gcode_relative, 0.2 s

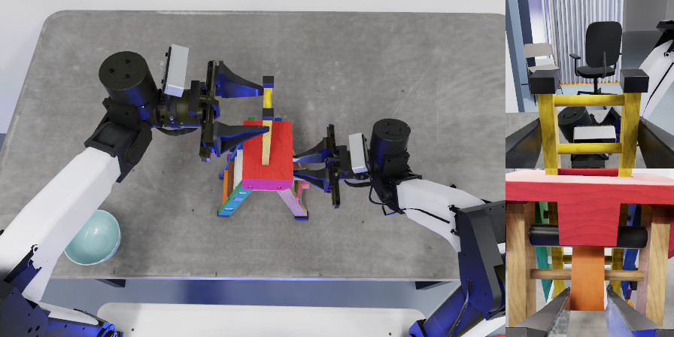R 324 -57 164, 0 100 -10, 100 0 0, 22. L 321 8 365, -1 -100 1, -100 1 -1, 61. Camera 13 15 839, 41 1 -91, 2 -100 0

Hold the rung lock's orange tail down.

T1 G91 G1 X0.0 Y0.0 Z0.0 A0.0 B0.0 C0.0 S0.0
T2 G91 G1 X0.9 Y-0.2 Z-16.7 A-0.1 B0.6 C0.1 S20.1
